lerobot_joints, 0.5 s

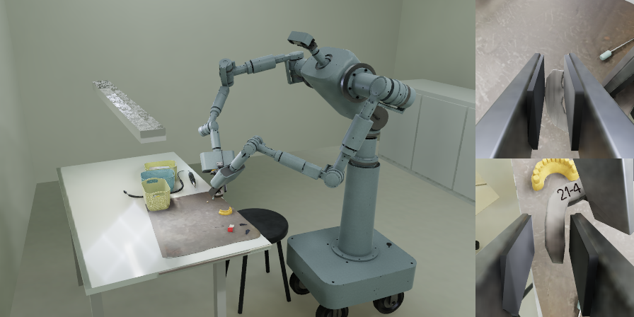R joints 33 83 -27 -58 128 32 -56, 552 -10 73, 7 58 -81, 99 -10 1, 25. L joints -156 -99 131 -86 -15 68 12, 601 12 76, 37 -51 -78, -82 -58 -1, 13. Camera 1092 1675 866, -32 -88 -34, -94 34 0
{"right_j1.pos": 33.2, "right_j2.pos": 83.0, "right_j3.pos": -26.6, "right_j4.pos": -58.2, "right_j5.pos": 128.0, "right_j6.pos": 32.1, "right_j7.pos": -56.0, "right_grip.pos": 28, "left_j1.pos": -155.7, "left_j2.pos": -98.6, "left_j3.pos": 130.7, "left_j4.pos": -85.9, "left_j5.pos": -14.5, "left_j6.pos": 68.4, "left_j7.pos": 12.3, "left_grip.pos": 15}

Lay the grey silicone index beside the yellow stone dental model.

{"right_j1.pos": 39.0, "right_j2.pos": 74.6, "right_j3.pos": -27.3, "right_j4.pos": -66.2, "right_j5.pos": 128.5, "right_j6.pos": 34.1, "right_j7.pos": -56.5, "right_grip.pos": 72, "left_j1.pos": -155.6, "left_j2.pos": -97.9, "left_j3.pos": 130.1, "left_j4.pos": -81.8, "left_j5.pos": -17.5, "left_j6.pos": 65.0, "left_j7.pos": 16.1, "left_grip.pos": 0}
